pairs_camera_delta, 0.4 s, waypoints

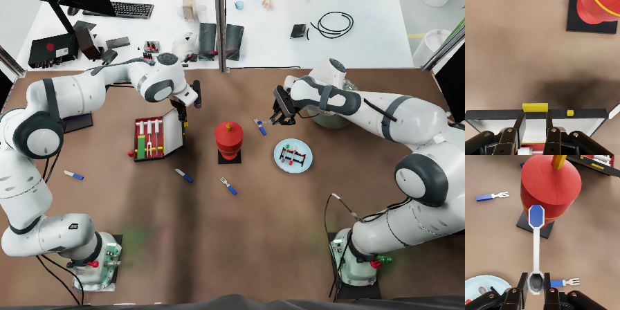R 178 -149 1152, -47 40 79, -39 -89 21, 22. L -219 -173 1232, 0 44 90, 12 89 -44, 28. Camera 1208, 0 -44 -90

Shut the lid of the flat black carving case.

R: position x=-119 y=+8 z=-88 rotation rx=-10.3 ry=-4.4 rz=+19.0 grip=-22 | L: position x=+2 y=-1 z=+2 rotation rx=+0.0 ry=-0.2 rz=+0.1 grip=-1
